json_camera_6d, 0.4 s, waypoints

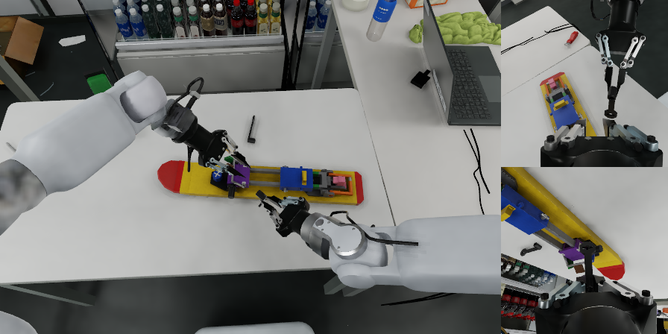R 34 78 797, -55 -28 79, -66 72 -21, 11. L -14 9 792, 67 49 56, -46 86 -20, 25. Camera 896, 0 -47 -88
{"right": {"position": [0.034, 0.078, 0.797], "rotation": [0.509, 0.635, 0.581, -0.660, 0.721, -0.210], "gripper": 0.011}, "left": {"position": [-0.014, 0.009, 0.792], "rotation": [0.578, 0.125, -0.806, -0.464, 0.863, -0.199], "gripper": 0.025}}

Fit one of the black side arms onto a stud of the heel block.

{"right": {"position": [0.063, 0.082, 0.824], "rotation": [0.291, 0.858, 0.424, -0.918, 0.375, -0.128], "gripper": 0.000}, "left": {"position": [0.042, -0.051, 0.933], "rotation": [0.742, 0.302, -0.598, -0.466, 0.874, -0.137], "gripper": 0.026}}
